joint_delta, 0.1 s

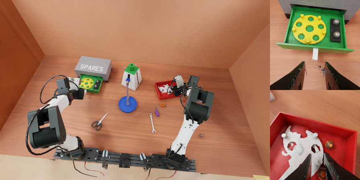R joints -15 124 74 -6 -36 -39, 497 -291 45, 60 43 -67, 57 -82 -2, 21. L joints 19 83 41 -6 16 14, 360 329 108, 69 -5 -72, -2 -100 5, 30. Camera -132 -47 920, 55 3 -83, 9 -100 2

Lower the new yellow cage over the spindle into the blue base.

R502454538439499493501 L419585655349349261499
